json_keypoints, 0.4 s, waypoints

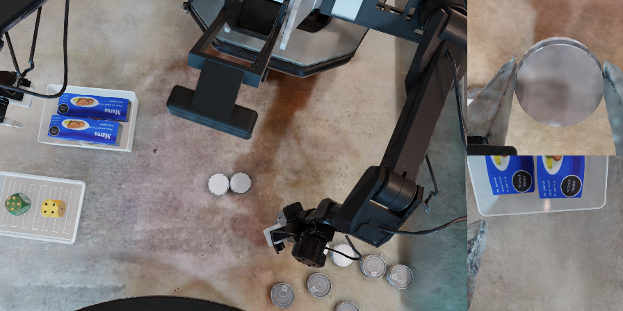R 327 -523 204, -5 29 -95, 99 17 0, 93. L 401 205 77, 20 -27 -94, -77 -64 2, 62. Camera 434 66 1144, -16 -5 -99, -32 95 0
{"right": {"points": [333.0, -558.7, 319.0, 271.1, -532.7, 204.7, 382.1, -514.0, 204.3]}, "left": {"points": [377.3, 237.0, 189.6, 369.8, 178.5, 77.3, 433.0, 231.2, 75.8]}}

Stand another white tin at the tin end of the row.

{"right": {"points": [334.1, -558.1, 318.4, 271.1, -532.6, 204.5, 382.2, -512.8, 203.4]}, "left": {"points": [404.6, 268.1, 162.2, 414.8, 223.8, 49.2, 446.7, 250.9, 49.2]}}
